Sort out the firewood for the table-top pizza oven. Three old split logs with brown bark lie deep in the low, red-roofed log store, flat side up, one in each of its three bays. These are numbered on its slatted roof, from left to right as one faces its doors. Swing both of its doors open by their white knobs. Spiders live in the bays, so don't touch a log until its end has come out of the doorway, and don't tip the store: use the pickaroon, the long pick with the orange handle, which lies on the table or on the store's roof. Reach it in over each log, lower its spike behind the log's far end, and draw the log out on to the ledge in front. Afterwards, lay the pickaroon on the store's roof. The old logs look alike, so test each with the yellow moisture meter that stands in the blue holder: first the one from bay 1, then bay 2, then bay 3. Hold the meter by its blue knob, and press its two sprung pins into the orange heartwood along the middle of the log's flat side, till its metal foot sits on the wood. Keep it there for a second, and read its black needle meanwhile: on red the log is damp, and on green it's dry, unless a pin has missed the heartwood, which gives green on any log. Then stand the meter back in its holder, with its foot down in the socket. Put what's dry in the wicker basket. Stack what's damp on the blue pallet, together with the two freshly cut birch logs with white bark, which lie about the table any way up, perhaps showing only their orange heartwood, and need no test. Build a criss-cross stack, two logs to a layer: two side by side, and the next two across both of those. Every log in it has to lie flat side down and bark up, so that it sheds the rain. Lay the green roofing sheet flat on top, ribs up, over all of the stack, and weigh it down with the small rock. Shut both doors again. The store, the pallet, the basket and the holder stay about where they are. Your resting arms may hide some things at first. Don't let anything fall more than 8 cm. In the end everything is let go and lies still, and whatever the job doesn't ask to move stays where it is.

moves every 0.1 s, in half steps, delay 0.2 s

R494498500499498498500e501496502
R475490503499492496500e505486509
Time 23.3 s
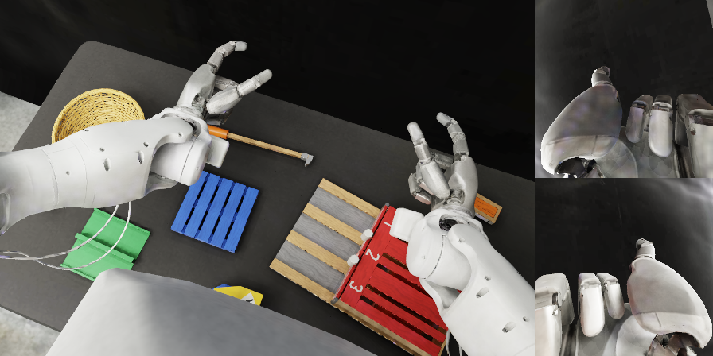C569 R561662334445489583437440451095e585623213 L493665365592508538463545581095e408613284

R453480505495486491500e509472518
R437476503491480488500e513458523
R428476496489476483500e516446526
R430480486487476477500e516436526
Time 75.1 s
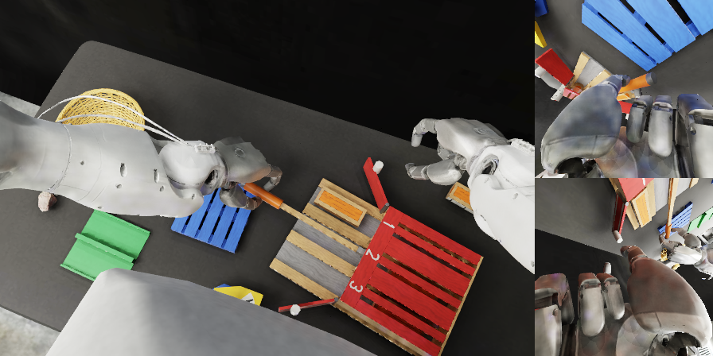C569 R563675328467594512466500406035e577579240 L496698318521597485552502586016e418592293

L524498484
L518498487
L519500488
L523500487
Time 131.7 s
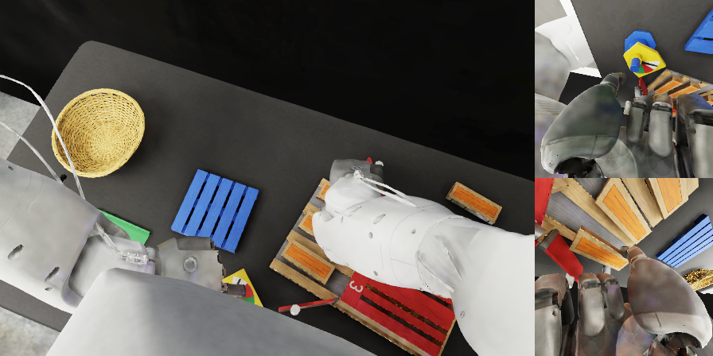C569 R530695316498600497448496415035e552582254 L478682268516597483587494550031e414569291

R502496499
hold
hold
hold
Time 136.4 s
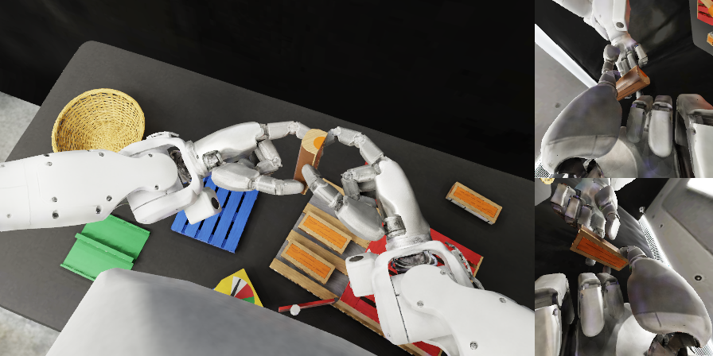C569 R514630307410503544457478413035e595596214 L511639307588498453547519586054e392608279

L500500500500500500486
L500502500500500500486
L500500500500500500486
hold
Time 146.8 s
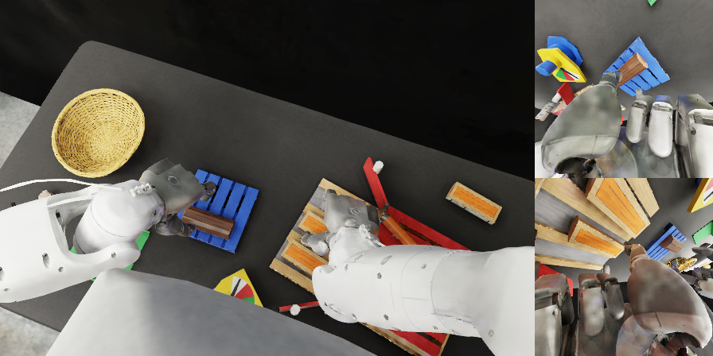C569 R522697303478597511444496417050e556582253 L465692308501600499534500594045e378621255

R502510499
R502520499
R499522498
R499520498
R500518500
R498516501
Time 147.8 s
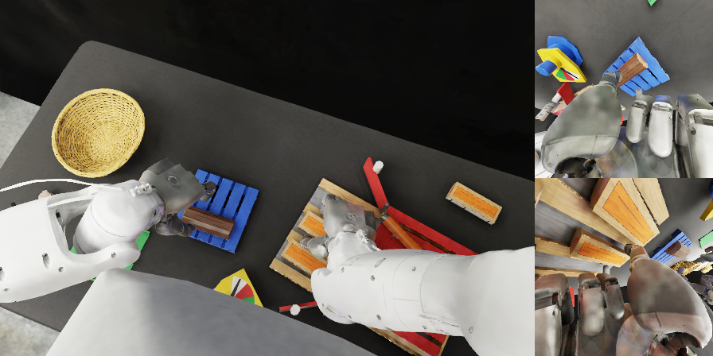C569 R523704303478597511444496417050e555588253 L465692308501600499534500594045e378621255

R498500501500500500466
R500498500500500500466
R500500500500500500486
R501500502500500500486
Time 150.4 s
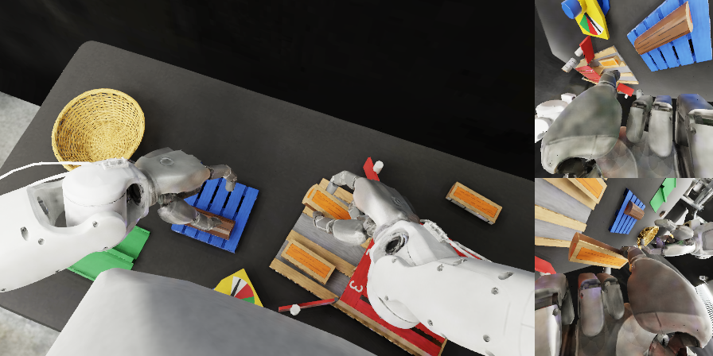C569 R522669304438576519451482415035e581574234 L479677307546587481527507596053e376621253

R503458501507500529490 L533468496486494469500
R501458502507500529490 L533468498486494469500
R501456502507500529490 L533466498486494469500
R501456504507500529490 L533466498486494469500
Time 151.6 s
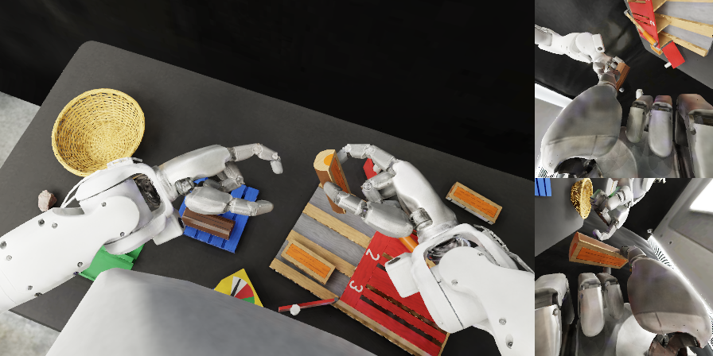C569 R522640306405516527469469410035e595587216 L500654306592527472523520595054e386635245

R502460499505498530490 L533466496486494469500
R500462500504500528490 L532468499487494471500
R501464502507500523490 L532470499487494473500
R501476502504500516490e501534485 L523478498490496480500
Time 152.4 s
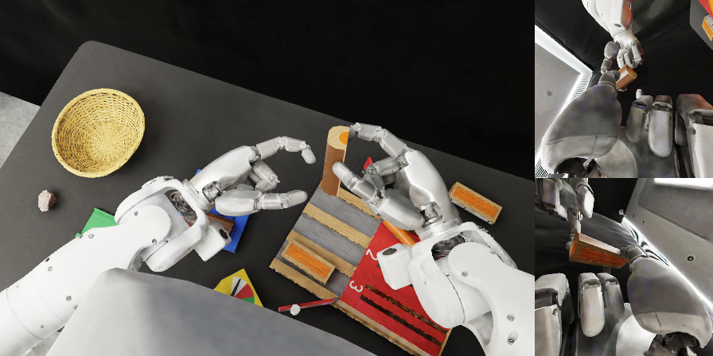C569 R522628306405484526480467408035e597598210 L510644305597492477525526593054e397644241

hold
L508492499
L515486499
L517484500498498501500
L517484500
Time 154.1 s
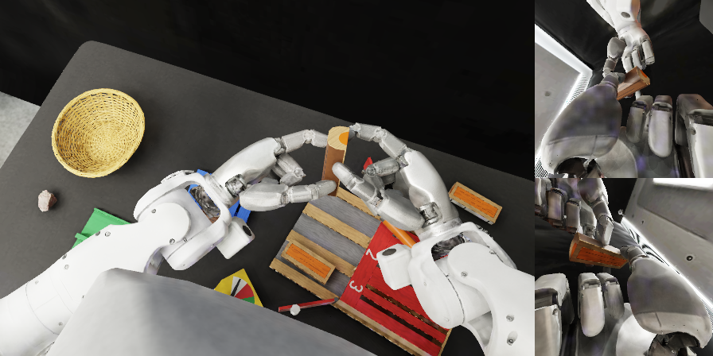C569 R522627306405483526481468407035e597599210 L519636305597492477524527593036e402645243

L500502500500500500486
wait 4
R500500500500500500521
R500500500500500500521
R500500500500500500513
hold
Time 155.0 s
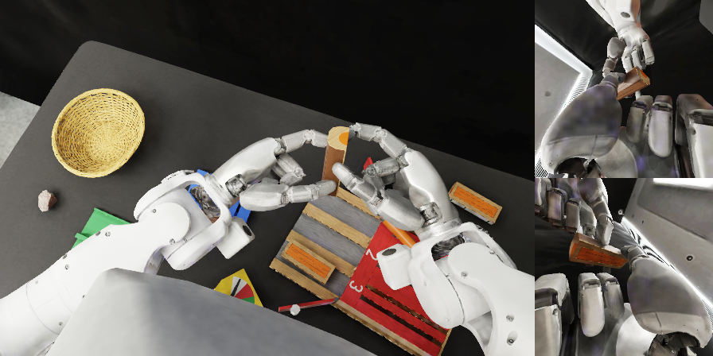C569 R522627306405483526481467407048e597599210 L519637305597492477524527593036e403645243

hold
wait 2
R513492501
R526484501
R535480502
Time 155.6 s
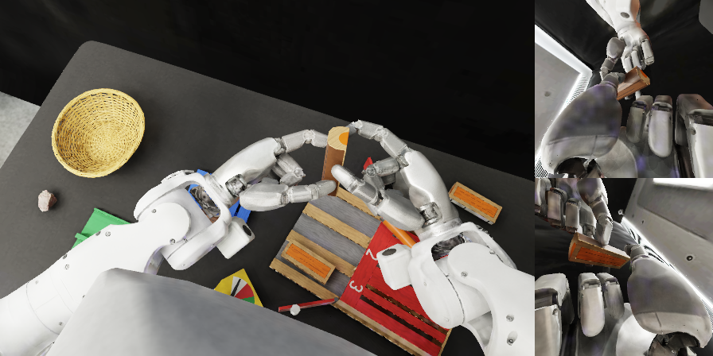C569 R523627306405483526481468407050e597598209 L519637305597492477524527593036e403645243

R537478501e509504469
R530480501e506510472
R523490500
R513496499
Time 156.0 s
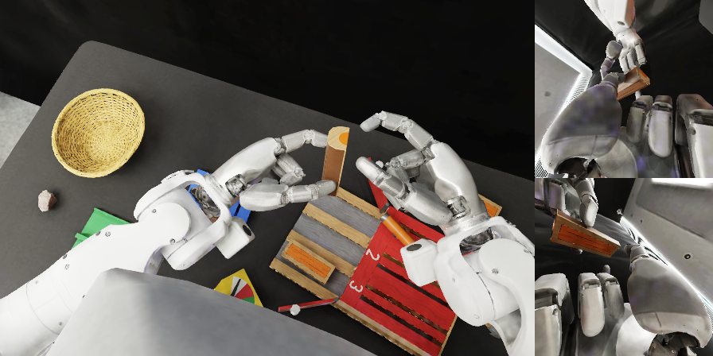C569 R530622307405483526481468407050e598598205 L519637305597492477524527593036e403645243

R504500499
hold
hold
hold
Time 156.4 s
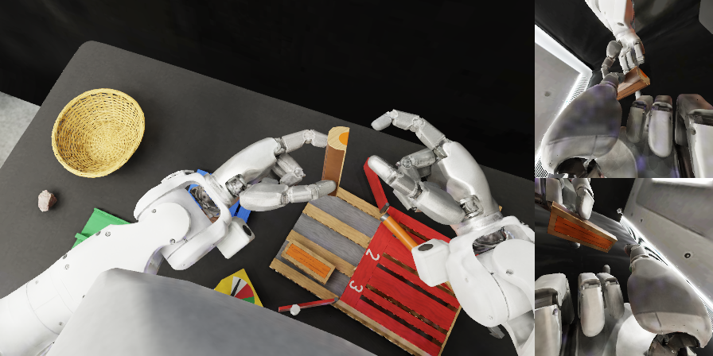C569 R532621306405483526481468407050e599598203 L519637305597492477524527593036e402645244

L501504497501500504490e498500501
L502520493509504512490e496496506
L502542489516510526490e490492512
L498564484522516536490e486488518
L488586485527518548490e481484522
L474602493530518557490e479480523
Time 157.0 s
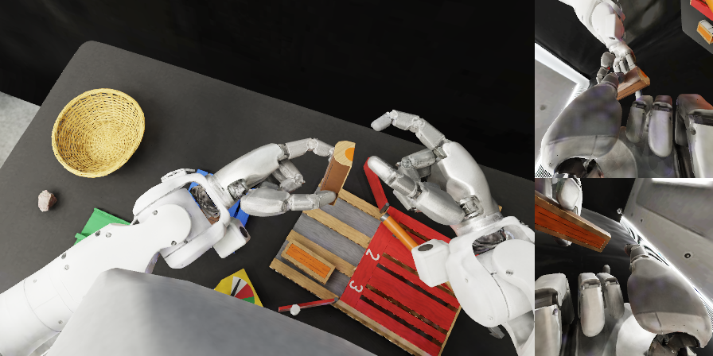C569 R532621306405483526481468407050e599598203 L520643303596507472526522594036e401644245

L455614505535518564490e478478526
L436620518535516570490e476474526
L414620533534514573490e476472526
L398608546534512573490e475472525
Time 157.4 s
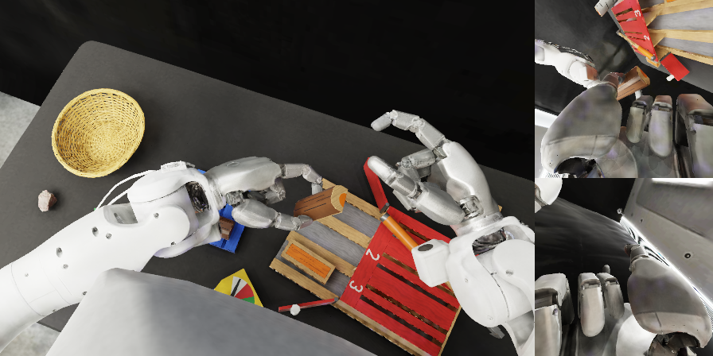C569 R532621306405483526481468407050e599598203 L510670302572561468532511594036e396639251

L385594557533508571490e476472522
L381572563531504565490e477474519
L384552561528502558490e480476516
L401534555525500548490e483480513
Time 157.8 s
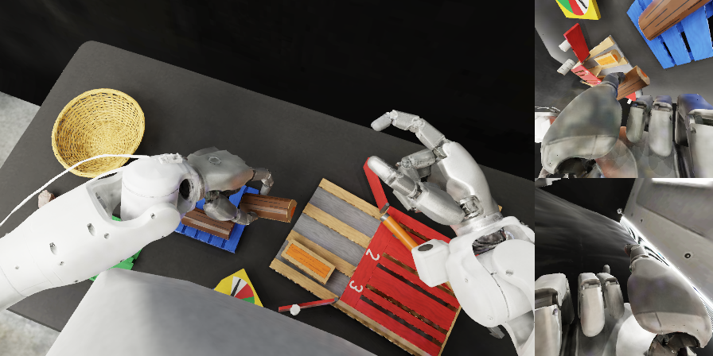C569 R532621306405483526481468407050e599598203 L487690313528595484534505594035e391634255

L424520542518500536490e488484509
L454508526510500520490e493490505
L483502511503500507490e498496501
L497500503
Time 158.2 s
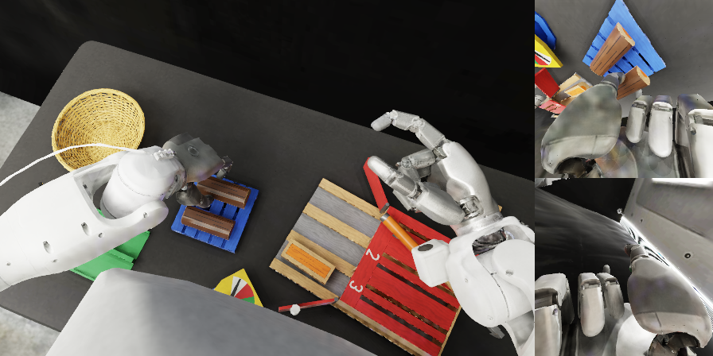C569 R532621306405483526481468407050e599598203 L471695322502600497534502594035e389630257

hold
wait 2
L498508501
L500516500
L501518497
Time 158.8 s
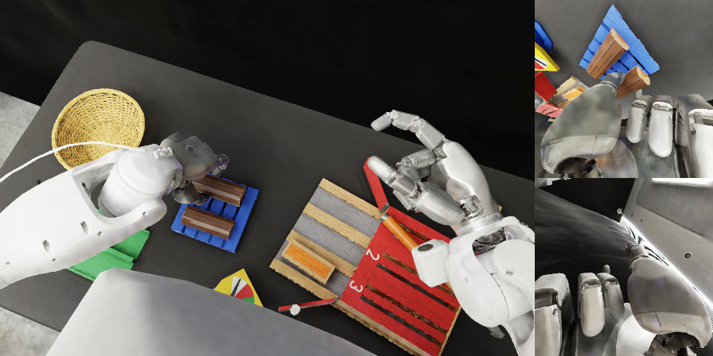C569 R532621306405483526481468407050e599598203 L470696323501600498534502594035e389630258

L501518497e499488513
L500516500e498484516
L498512505
L500514500
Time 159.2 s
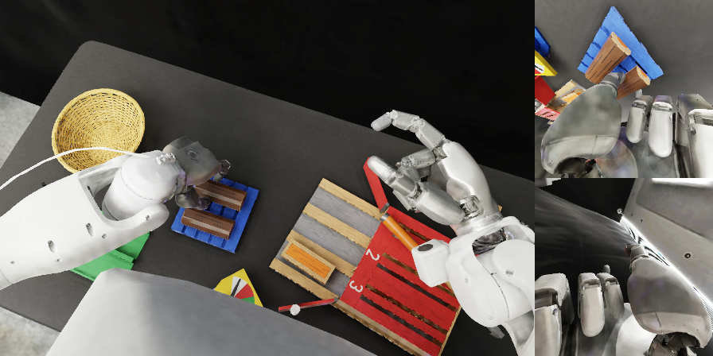C569 R532621306405483526481468407050e599598203 L470700322501600497534502594035e389630259

L500514500
L500510500
L502508499e499488513
L502504499e497488514
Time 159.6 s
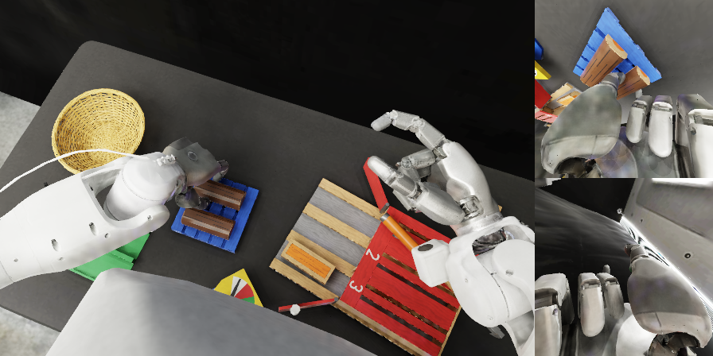C569 R532621306405483526481468407050e599598203 L470702322501600498533502594035e389629260

L498498505
L498500501499500498516
L500500500499500498516
L500500500500500500510
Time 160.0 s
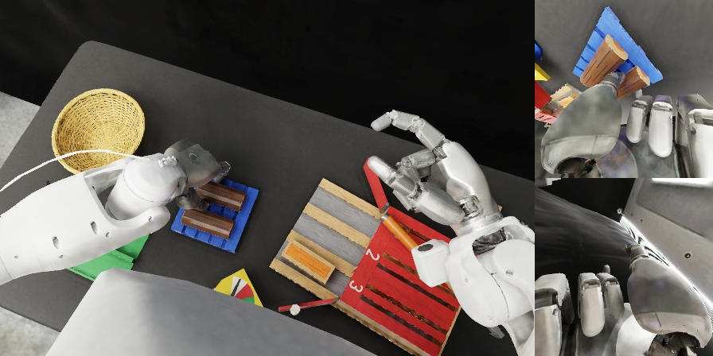C569 R532621306405483526481468407050e599598203 L470703322501600497534502594036e389628261

hold
hold
hold
hold
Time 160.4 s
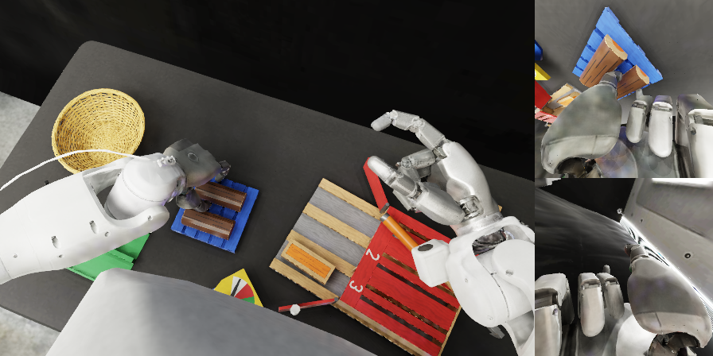C569 R532621306405483526481468407050e599598203 L470703322501600497534502594046e389628261

L500486500
L500470500
L499458503
L499454503
L497464503
L496474501
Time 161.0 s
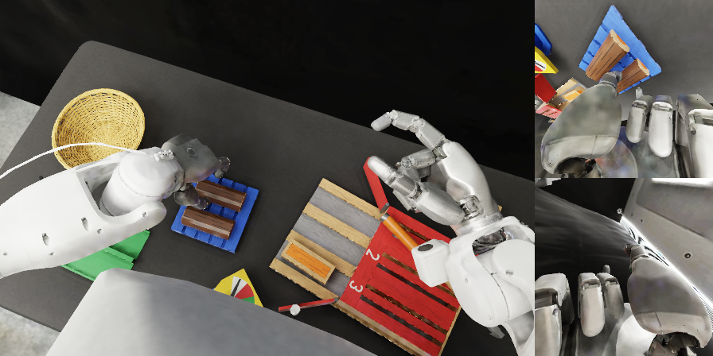C569 R532621306405483526481467407050e599598203 L470695322501600497534502594046e387626261

L498488501
hold
hold
hold
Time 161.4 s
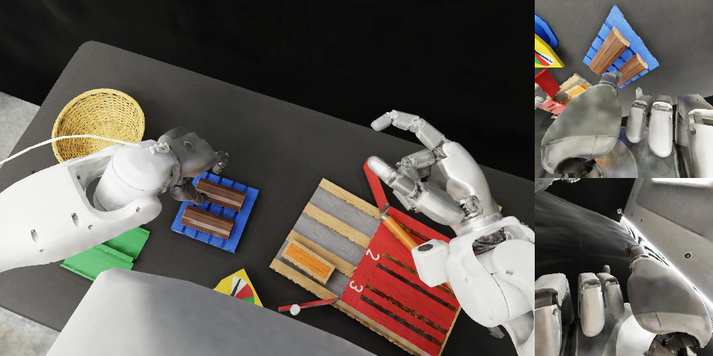C569 R532621306405483526481468407050e599598203 L470692322501600497534502594046e387625262

hold
L523502487499502496500e508504503
L583510453494510490500e531516514
L649514413490518480500e559526527
L679506385489524476500e577526535
L674498372490526478500e584522534
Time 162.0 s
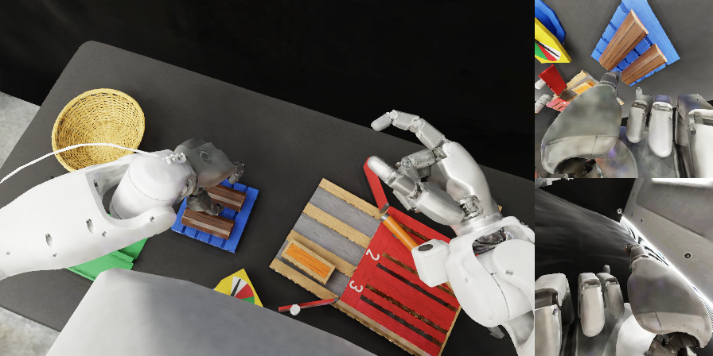C569 R532621306405483526481467407050e599598203 L487694312508599492541504591046e393627265

L639494383492522484500e575514529
L584494423496516491500e550506519
L530494473499506496500e518500508
L505498496
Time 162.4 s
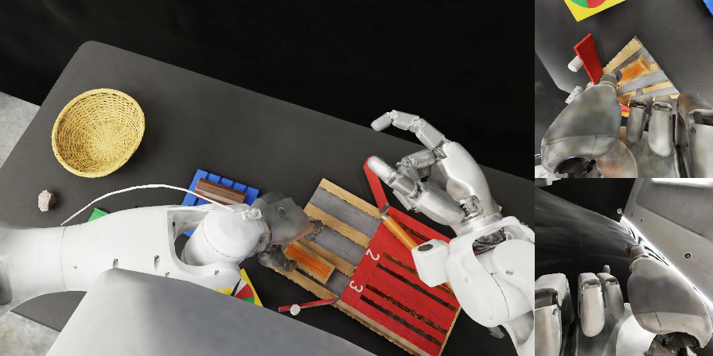C569 R532621306405483526481467407050e599598203 L515694289518597484555503583046e406631270

hold
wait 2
L500508500
L500518500
L502522499
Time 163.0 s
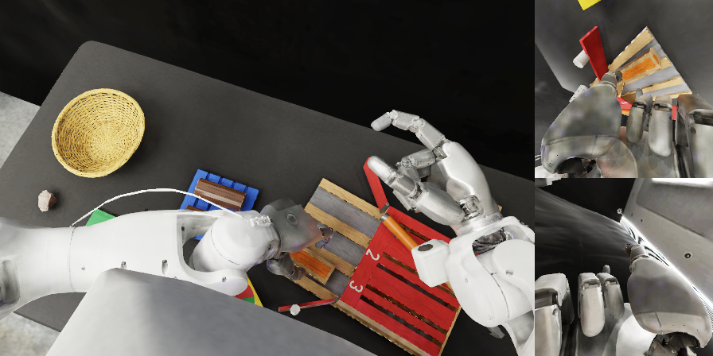C569 R532621306405483526481467407050e599598203 L516694289518597484555504583046e408631271

L502520499
L501520497
L501520497e504516483
L501516497e504518481
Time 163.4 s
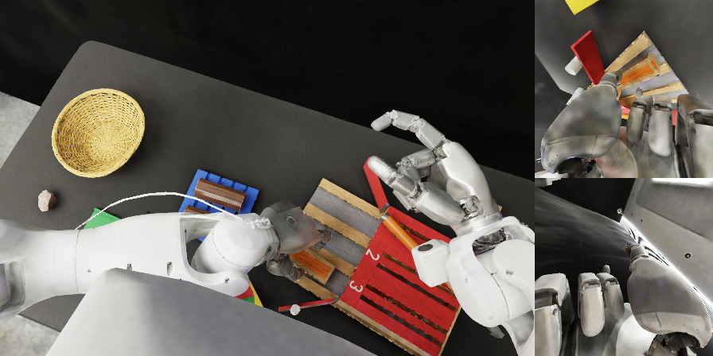C569 R532621306405483526481467407050e599598203 L516699289518597484555504583046e409632270

L500516496
L501514497
L502512499
L502510499
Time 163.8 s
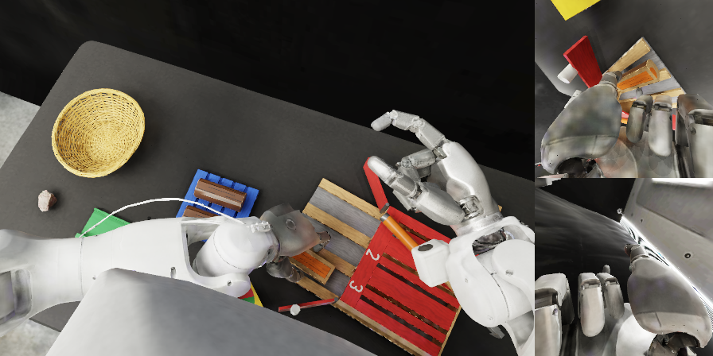C569 R532621306405483526481467407050e599598203 L516702289518597484555504583046e409634268

L501508497
L501504497
hold
L502500499500500500470e499506492
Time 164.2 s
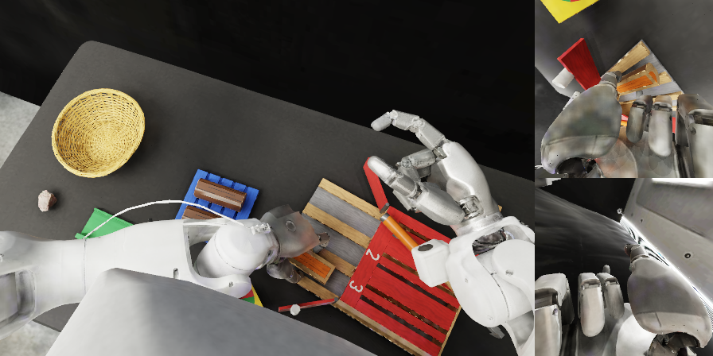C569 R532621306405483526481467407050e599598203 L516704288518597484555504583046e410635267

L502500499500500500470e499506492
L499502498500500500485
L500500500500500500485
L500500500500500500485
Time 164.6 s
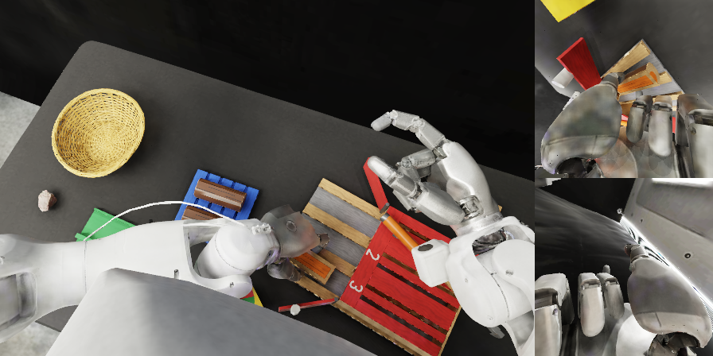C569 R532621306405483526481467407050e599598203 L516704289518597484555503583036e410635267

L500480500
L500460500
L497442503
L497430503
L500446504
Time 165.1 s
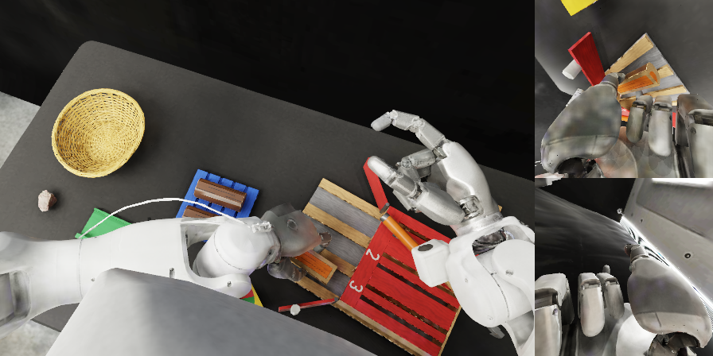C569 R532621306405483526481467407050e599598203 L516696288518597484555504583036e409634267

L500466504e495506491
L499482503e498510488
L499498498
hold
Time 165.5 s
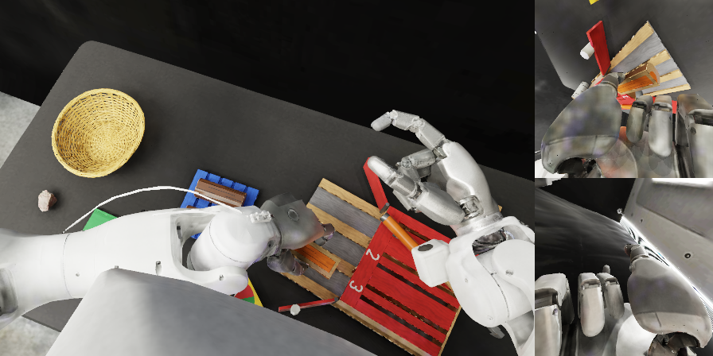C569 R532621306405483526481467407050e599598203 L516688288518597484555503583036e407633268

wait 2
L487502511498498501490e491496499
L448510537494488500490e463484499
L397520572490476502490e431468494
L356518598490466502490e410452489
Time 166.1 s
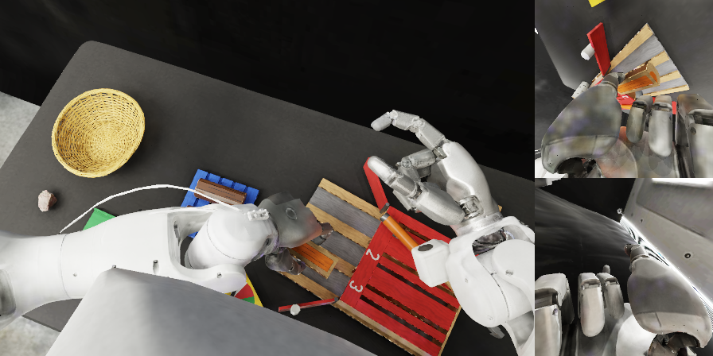C569 R532621306405483526481467407050e599598203 L511689292519597482552505585036e402631267

L327506613492460501490e399434483
L315488616496458500490e400422478
L317468609502458499490e411416474
L334456593506464500490e425418473
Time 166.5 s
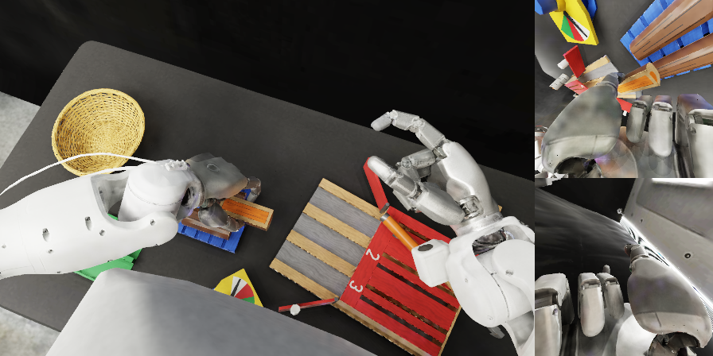C569 R532621306405483526481467407050e599598203 L477690314525595482526511596036e384619264

L370456569506474500490e448432477
L421470541504484499490e471458485
L470488516502494499490e489484494
L494498502
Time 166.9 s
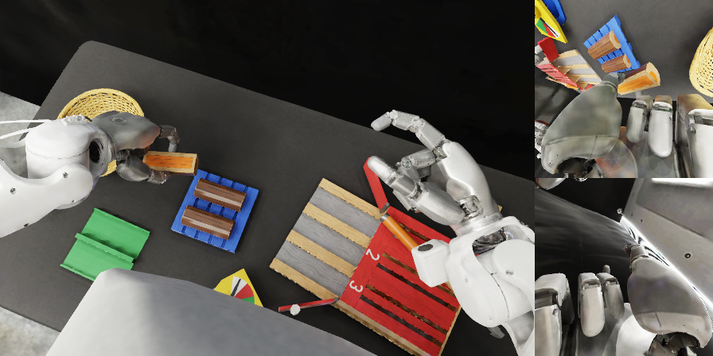C569 R532621306405483526481467407050e599598203 L450681330529595491506508600036e372607260

hold
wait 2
L485504512501496502490e500502500
L450518543501488502490e502506499
L407534570501480504490e504510500
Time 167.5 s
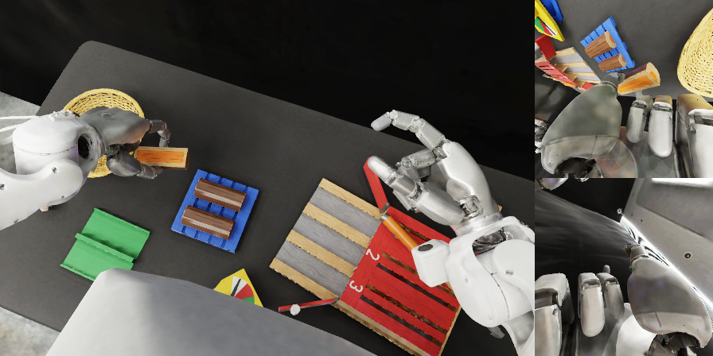C569 R532621306405483526481467407050e599598203 L448682331528596492504507600036e371605259

L378538579502474506490e504510500
L368536574500474506490e504512500
L384530555500478504490e504512500
L423520529501486502490e502506499
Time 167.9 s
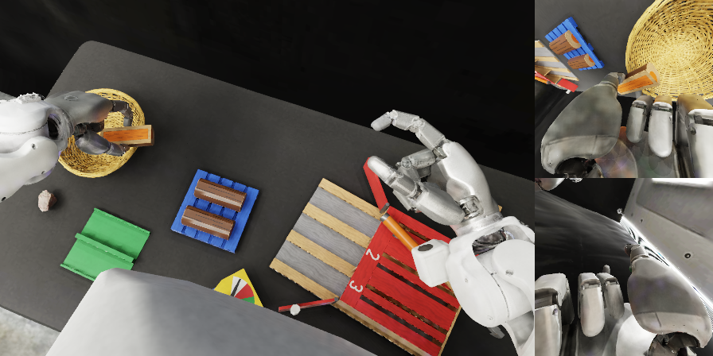C569 R532621306405483526481467407050e599598203 L423689347526597498486506599036e372607259

L473506508e500502500
L496502501
hold
hold
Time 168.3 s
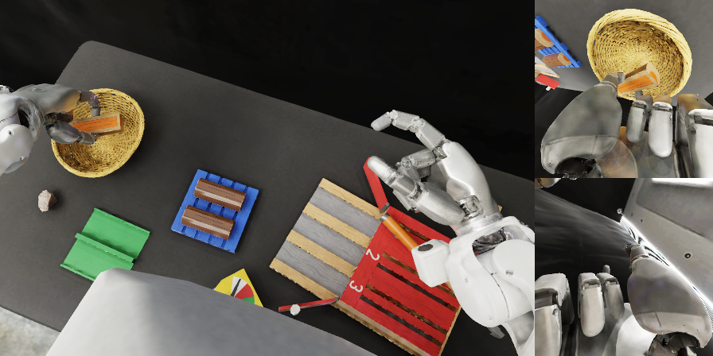C569 R532621306405483526481467407050e599598203 L414691351525597499481506598036e373608259

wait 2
L500508500
L500516500498500501490
L501518497
L503518497
L501518497
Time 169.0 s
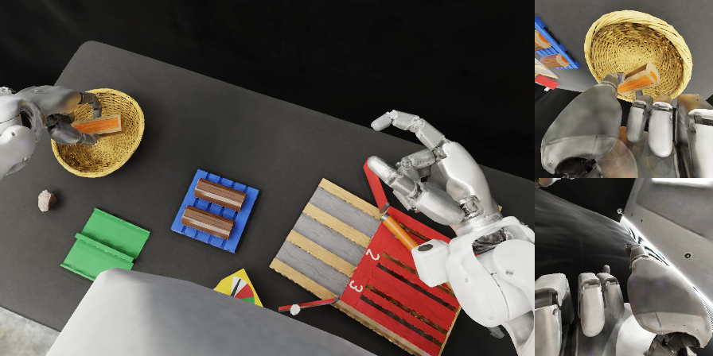C569 R532621306405483526481467407050e599598203 L414694351525597499480506598036e374610259

L502516499
L500514500
L500512500
L500510500
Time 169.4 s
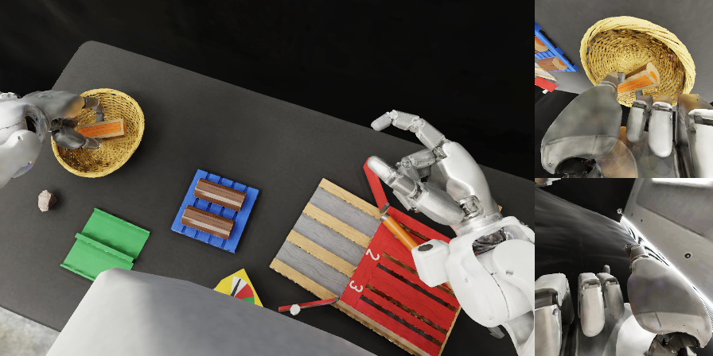C569 R532621306405483526481467407050e599598203 L414697350525597499480506598036e375611260

L502508499
L502504499
hold
L500502500501500502516
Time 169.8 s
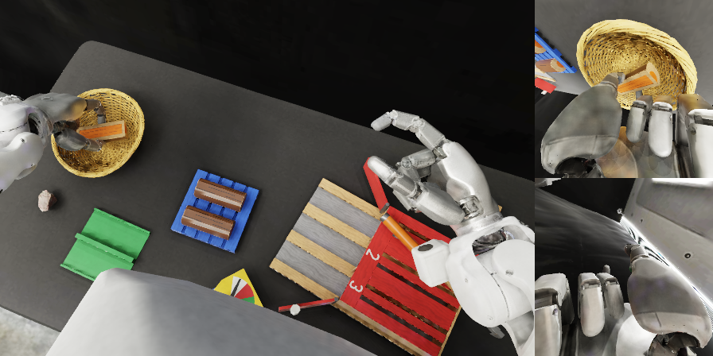C569 R532621306405483526481467407050e599598203 L414699350525597499480506598036e375612260

L500502500501500502516
L500500500500500500509
hold
hold
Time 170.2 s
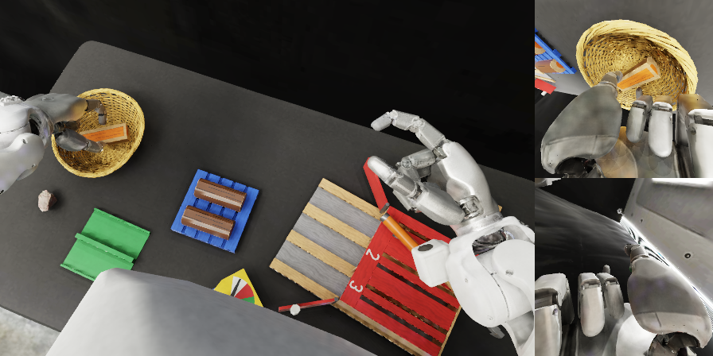C569 R532621306405483526481467407050e599598203 L414699350524597499481506598045e375612260

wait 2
L498484501
L498466501
L496442501
L498424501
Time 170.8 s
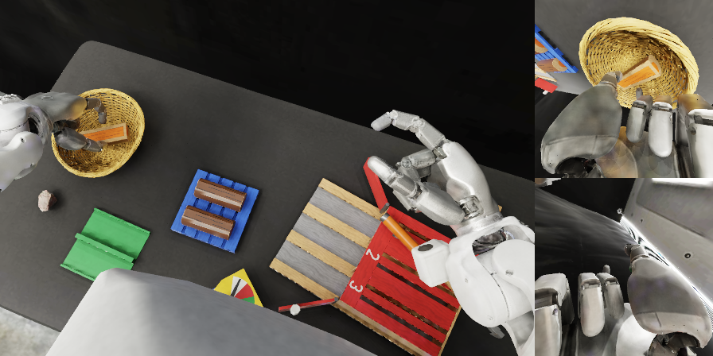C569 R532621306405483526481467407050e599598203 L414697350525597499481506598045e374611260

L494428500
L496434500
L496454501
L496470501
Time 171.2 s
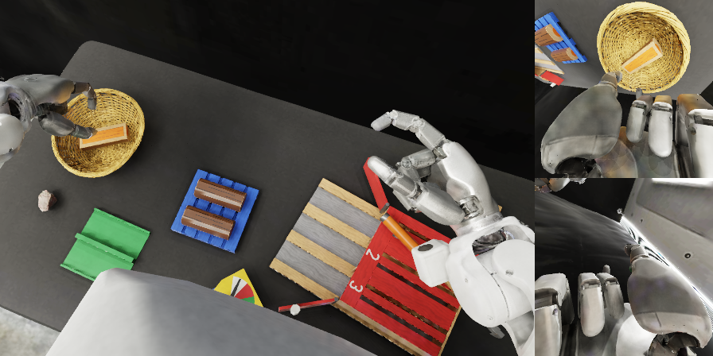C569 R532621306405483526481467407050e599598203 L414680350525597499481506598045e370603258

L499486498
L498496501
hold
hold
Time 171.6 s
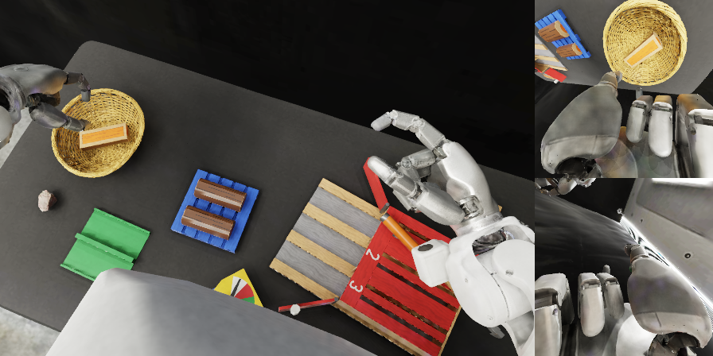C569 R532621306405483526481467407050e599598204 L414676350524597499481506598045e368600257

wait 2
R493510503497498497500e498500507
R471540509489494487500e493498526
R447580514480488476500e485494551
R433614515471482464500e476488571
R431638511465480449500e466480584
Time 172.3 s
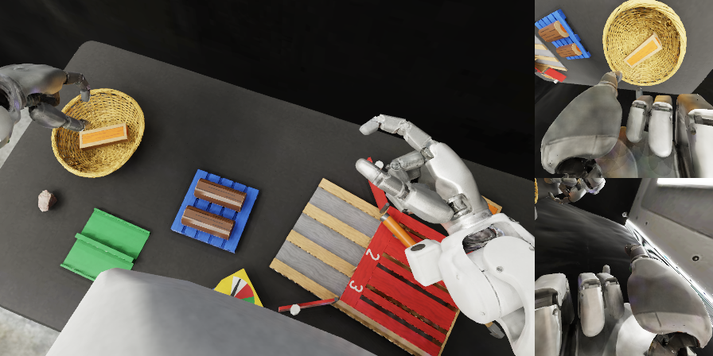C569 R526631308403495523481461410050e596596210 L414677350524597499481506598045e368600257

R446656505466480434500e455470594
R478660504469480424500e443462597
R516648509474482416500e433454594
R558622516482486408500e426448586
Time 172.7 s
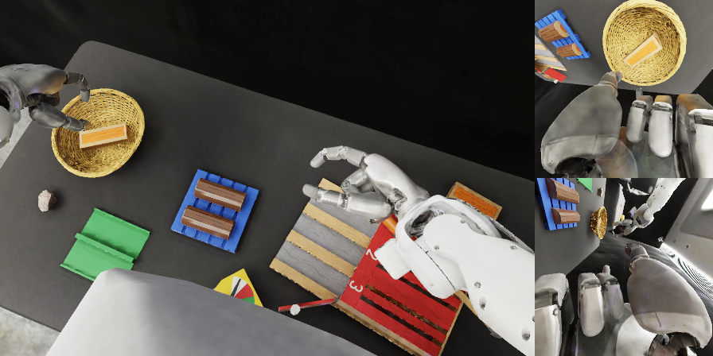C569 R516665309411545504471449419050e587591227 L414677350524597499481506598045e368600257

R590584534492490407500e419444574
R612544551501492408500e417446564
R615504559507496418500e424450548
R601474562510498432500e434458534
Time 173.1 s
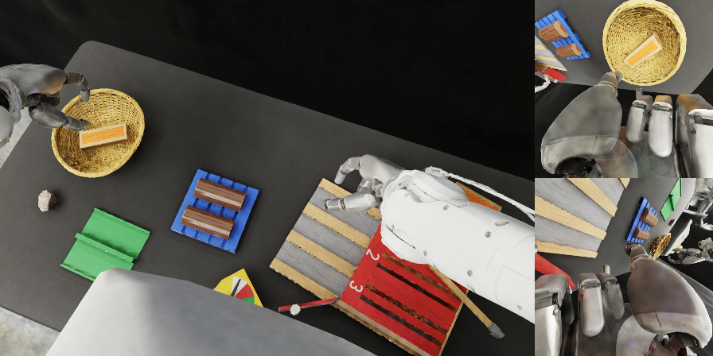C569 R532684314453588493450467420050e574581242 L414677350524597499481506598045e368600257

R576464552510498449500e448470522
R543472533508498469500e468480512
R513490512504498488500e489494504
hold
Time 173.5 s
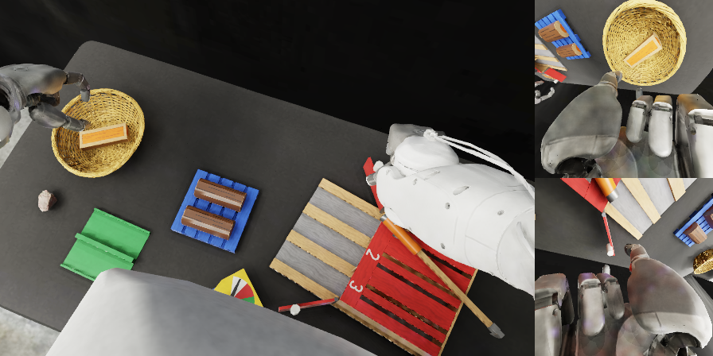C569 R552680326499600500443499418050e561574249 L414677350524597499481506598045e368600257

hold
hold
hold
R500510500500500500479
R500520500500500500479
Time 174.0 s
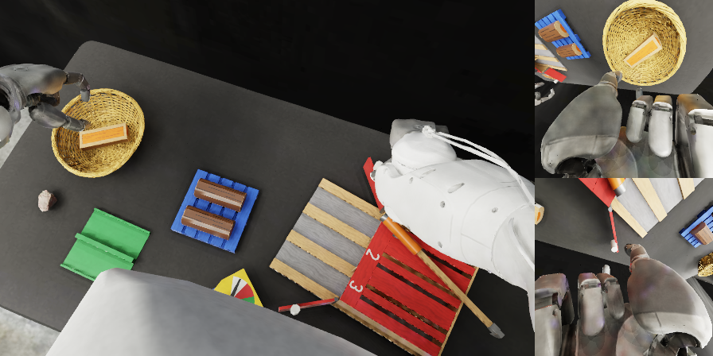C569 R553679327500600500443500418050e560573250 L414677350524597499481506598045e368600257

R499524498500500500493
R500524500
R500526500
R499526498
